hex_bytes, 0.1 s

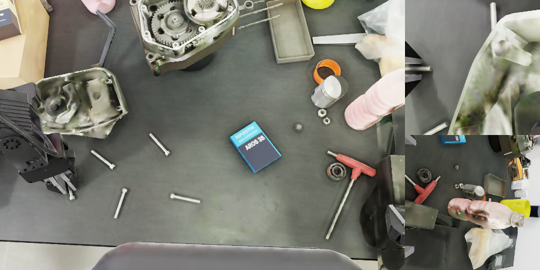R 341 635 89, -20 58 79, 97 3 23, 107. L -262 761 131, 11 95 -29, 94 0 35, 14. Camera 778, 0 96 29, 100 0 0

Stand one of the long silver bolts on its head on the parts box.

8008008008008008000008088127EC804807807DF6
